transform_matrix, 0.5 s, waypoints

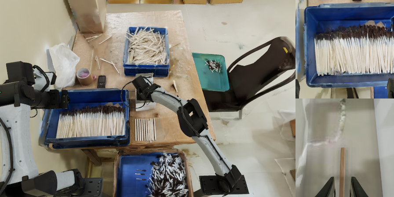R 507 26 47, 57 6 -82, 4 -100 -4, 19. L 270 376 355, 48 0 -88, 2 -100 1, 98. Camera -112 26 950, 55 -2 -84, -2 -100 1
right matrix: 0.821 0.041 0.569 0.507 0.010 -0.998 0.058 0.026 0.571 -0.042 -0.820 0.047; gripper: 0.019
left matrix: 0.878 0.018 0.478 0.270 0.022 -1.000 -0.001 0.376 0.478 0.011 -0.878 0.355; gripper: 0.098

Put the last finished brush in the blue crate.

right matrix: 0.819 0.049 0.572 0.507 0.015 -0.998 0.064 0.026 0.573 -0.044 -0.818 0.071
left matrix: 0.878 0.018 0.479 0.270 0.022 -1.000 -0.002 0.376 0.478 0.012 -0.878 0.355
